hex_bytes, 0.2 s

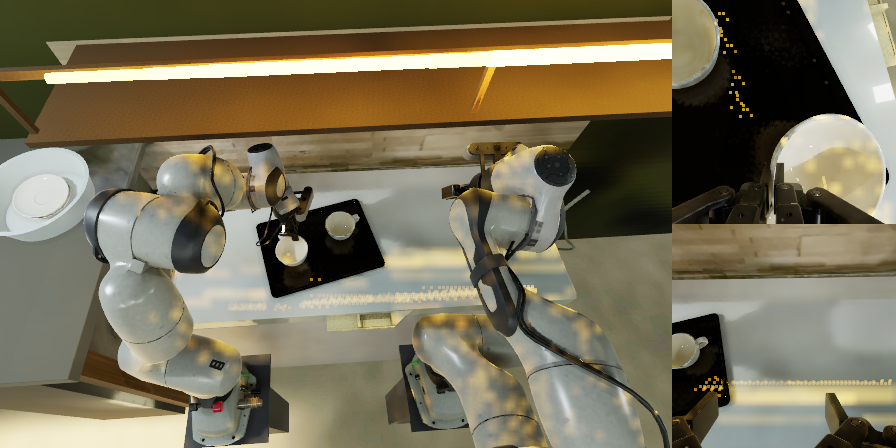R 325 748 544, -4 88 48, 100 2 6, 88. L -140 1045 591, 19 95 -25, -20 -21 -96, 5. Camera 1152, 0 85 52, 100 0 0

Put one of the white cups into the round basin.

8008008008008008000006C97E375F82E8A067DFFA
